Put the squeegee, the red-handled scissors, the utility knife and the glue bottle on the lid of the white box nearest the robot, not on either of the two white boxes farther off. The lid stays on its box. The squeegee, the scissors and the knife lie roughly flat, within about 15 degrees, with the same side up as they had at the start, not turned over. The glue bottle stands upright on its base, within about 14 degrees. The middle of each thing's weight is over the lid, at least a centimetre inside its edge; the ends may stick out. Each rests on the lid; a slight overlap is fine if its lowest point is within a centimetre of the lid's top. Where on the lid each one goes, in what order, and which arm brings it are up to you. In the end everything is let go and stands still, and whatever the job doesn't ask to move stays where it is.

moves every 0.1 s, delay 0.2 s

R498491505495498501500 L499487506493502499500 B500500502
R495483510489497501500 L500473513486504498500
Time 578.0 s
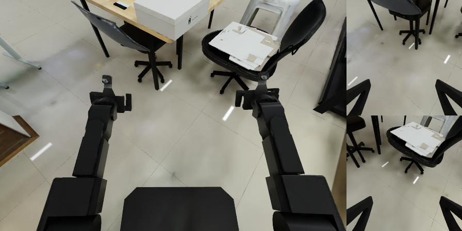C562 R580627349512550586599485495099e584606232 L441630347490554584599513503099e434607232

R495465520492496501500 L495449526489505500500
R495456525494495501500 L494440530491506500500
R495462520492495501500 L495448525489506499500
R494467518491495501500 L495455522487505499500
R495467519491496501500 L495456523486504499500
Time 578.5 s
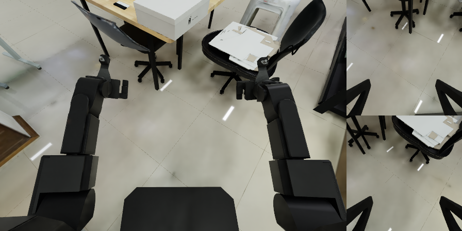C562 R578622352505569572599488504099e586604241 L441620351499577564599509491099e429602245

R495467520490496501500 L495460523485504499500
R495469519490496501500 L495464522484505499500
R496474518489496501500 L495466520483505499500e422413551
R497477517488496501500 L481473516487495506500
R498476518488496501500 L475478514492485509500
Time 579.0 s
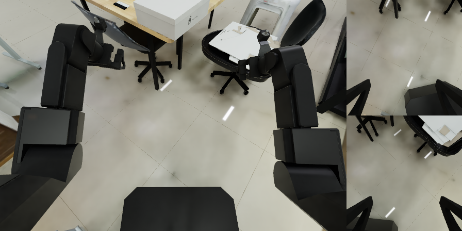C562 R574607358498583556599493514099e589596259 L445600359514591539597494478099e420587268

R497476518488496501500e533457539 L500484510494484501500
R496476517488496501500e561430540 L502486508494485503500
R509475516488499493500 L493478511496484503500
R512471519489503492500 L490475513497484502500
R498480515493502497500e513446529 L495485509498489502500
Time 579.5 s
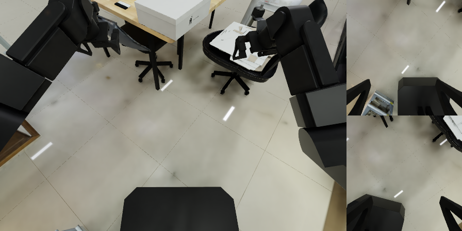C561 R572596365489593535598503521099e601578277 L443591367502596526600497502099e405558288

R502483514496502494500 L495488508498491502500
R502488509494504497500 L496490506496489500500e504470514
R505483512495505496500e502456519 L496485509498490501500e505469514
R507481512498503497500 L495484509500493503500
R507481513496504497500 L497486508497488501500
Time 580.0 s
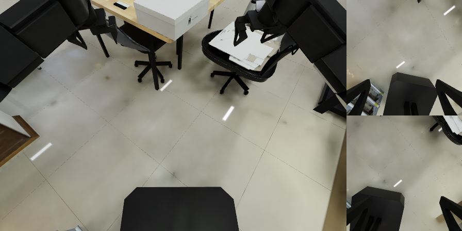C562 R566586370492597523598503520099e607552291 L439585366497598520597498525099e405542291

R503481513493506498500 L498483509496483500500
R505481513497504496500 L501482511499491501500
R505488509501502498500 L504488508
R502503501 L503499503
R502505500 L503501502
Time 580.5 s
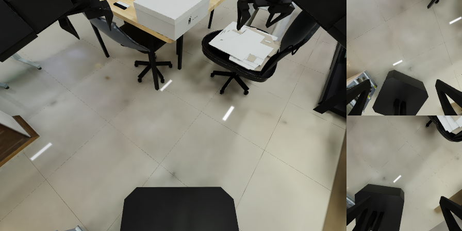C562 R567576375497598518599501515099e605535297 L436577369493598516590500543099e408531296

R502505500 L504501501
R502505500 L504500501
R502504500 L503500501
R501504499
R500503499
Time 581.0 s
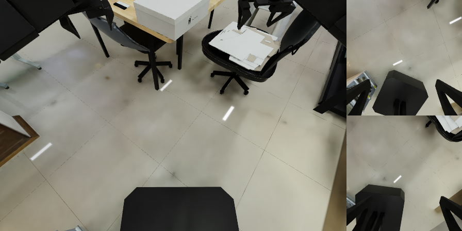C562 R567576375497598518599501515099e605535297 L436578370493598516590500543099e408531296

R499502499
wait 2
B505500500
B510499501
B515499501
B519499501
B520499501
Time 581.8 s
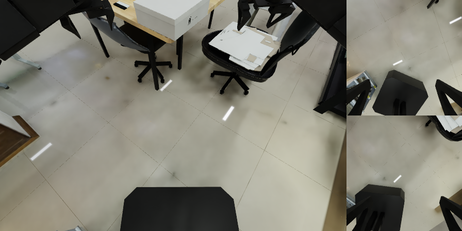C562 R567577376497598517599501514099e605535298 L437578370493598516590500543099e408531297

B520499501
B520498502
B520498502
B520498502
B521498502
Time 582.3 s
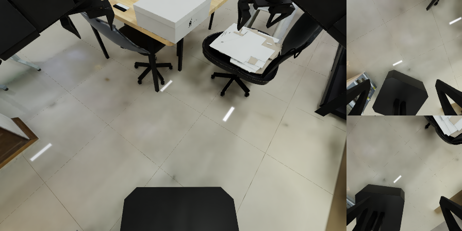C561 R567577374497598517599501514099e605535296 L437578370493598516590500543099e408530296

B521498501
B521498501
B521498502
B520498502
B520498502
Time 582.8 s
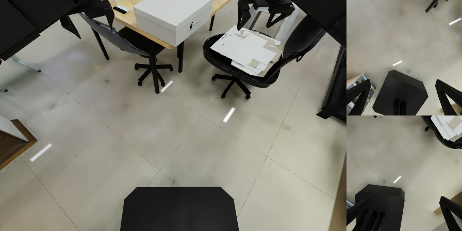C560 R566572380497598517599501514099e604530302 L436572375493598516590500543099e407525301

B520498502
B520498501
B520498501
B521498501
B521498501
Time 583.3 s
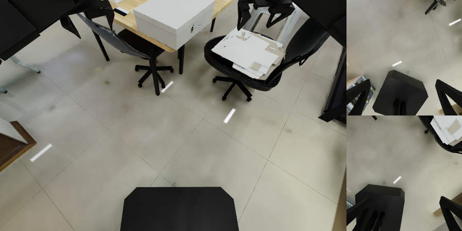C560 R564575381497598517599501514099e603533303 L434575375493598516590500543099e406528302

B521498502
B520498502
B520498502
B520498502
B520498501
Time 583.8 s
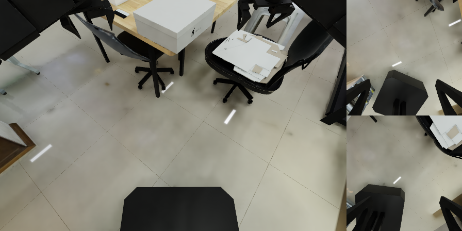C560 R567575379497598517599501514099e604533301 L436576374493598516591500542099e407529301

B520498501
B521498501
B521499502
B521499502
B520498502
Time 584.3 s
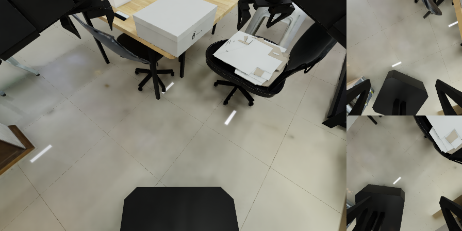C561 R568577377497598517599501513099e604536299 L437578374493598516591500541099e408531301

B520498502
B520498501
B520498501
B521498501
B521498502
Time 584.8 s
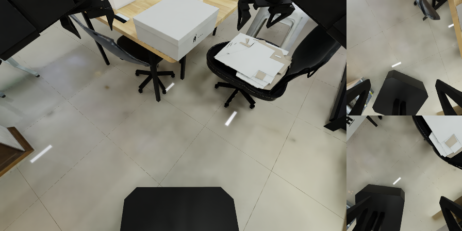C560 R567575378497598517599501514099e604533301 L436576373493598516590500543099e408529300

B521498502
B520498502
B520498502
B520498502
B520498501
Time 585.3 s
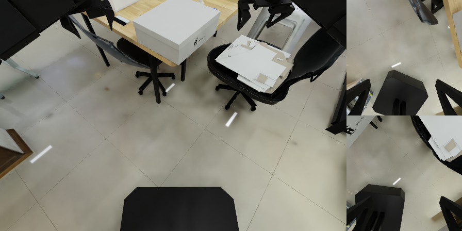C561 R565576376497598517599501514099e603534298 L435577370493598516590500543099e406530297

B520498501
B521498502
B521498502
B521498502
B521498501
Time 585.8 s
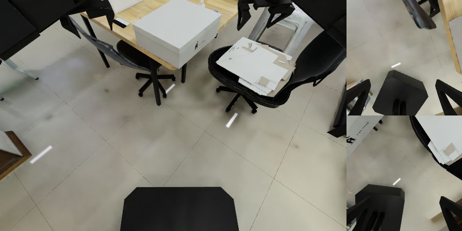C561 R567577377497598517599501512099e604535299 L436577374493598516591500541099e407530301

B520498501
B520498501
B520498502
B520499502
B520499502
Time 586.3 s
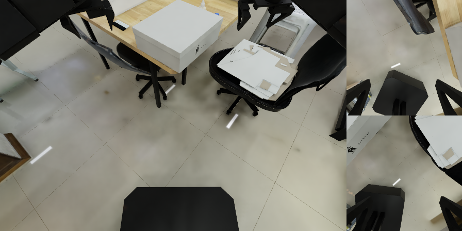C560 R567575378497598517599501513099e605534300 L437576374493598516591500542099e408529300

B520498502
B520498501
B521498501
B521498501
B521498502
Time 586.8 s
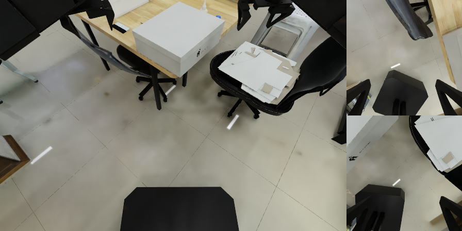C560 R567575379497598517599501513099e604534301 L436576375493598516591500542099e407529302

B521498502
B520498502
B520498502
B520498501
B520498501
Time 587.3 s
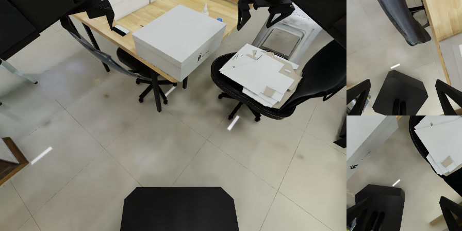C560 R565575379497598517599501514099e603533301 L434576374493598516590500543099e406528300

B520498502
B520498502
B521498502
B521498502
B521498501
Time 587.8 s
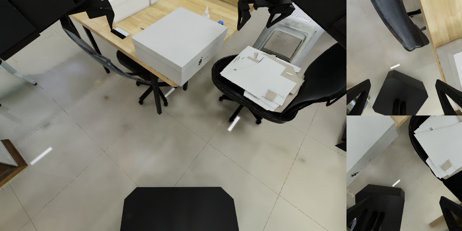C560 R563577378497598517599501515099e602535300 L433577372492598516590500544099e405530298

B521499501
B520499501
B520499502
B520499502
B520499502
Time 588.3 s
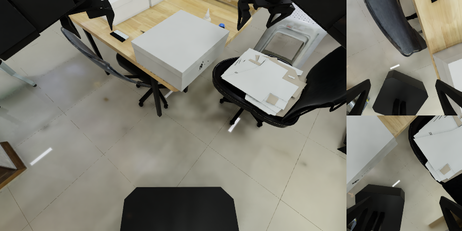C561 R569575381497598517599501514099e607533303 L439576377493598516591500542099e410529303

B520499502
B520499501
B520499501
B521499502
B521499502
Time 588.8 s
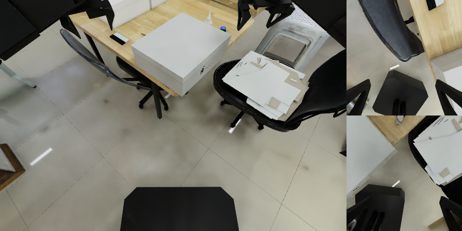C560 R564577378497598517599501514099e602535301 L434578373493598516590500543099e405530300

B521499502
B521499501
B520499501
B520499502
B520499502
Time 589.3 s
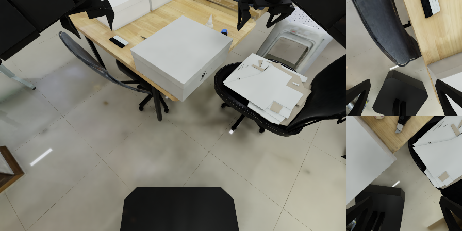C560 R561575380497598517599501515099e600534302 L431576374492598516590500543099e403529300

B520499502
B520499501
B521499501
B521499501
B521499502
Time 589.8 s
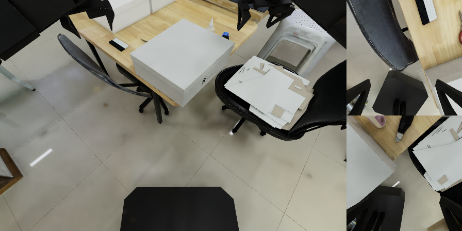C560 R565575376497598517599501514099e604533298 L435576370493598516590500543099e407529296

B521499502
B520500502
B520500502
B520500501
B520500501
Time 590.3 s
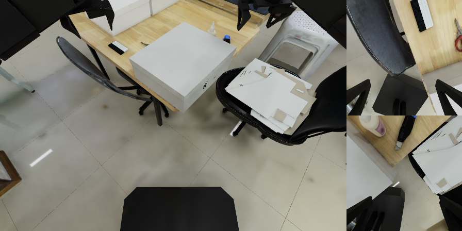C560 R567578378497598517599501513099e604536300 L436578375493598516591500542099e407531301

B521500502
B521500502
B521500502
B521500501
B520500501
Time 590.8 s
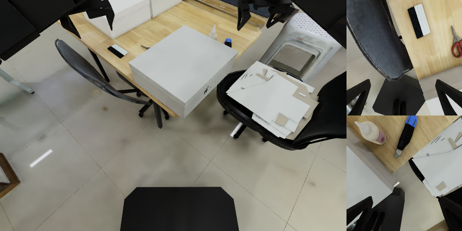C560 R569574382497598517599501515099e607532304 L438575376492598516590500544099e410528302

B520500501
B520500502
B520500502
B521500502
B521500502
